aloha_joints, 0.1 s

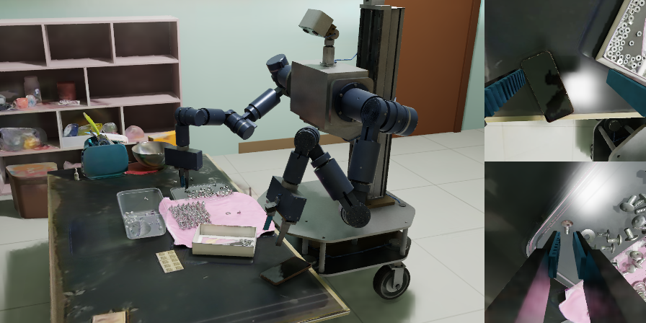R joints 152 -103 57 45 24 -103 -8, 505 -259 25, 0 1 -100, -66 75 0, 14. L joints -107 -77 115 -135 -17 127 -36, 395 419 112, 30 -4 -95, -2 -100 3, 91. Camera 958 1674 848, -33 -88 -34, -94 35 0
[-1.869, -1.342, 2.008, -2.357, -0.297, 2.220, -0.629, 0.99, 2.650, -1.806, 0.992, 0.778, 0.413, -1.799, -0.140, 0.16]

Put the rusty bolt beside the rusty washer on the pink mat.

[-1.869, -1.342, 2.008, -2.357, -0.297, 2.220, -0.629, 0.99, 2.648, -1.806, 0.992, 0.777, 0.411, -1.796, -0.133, 0.15]
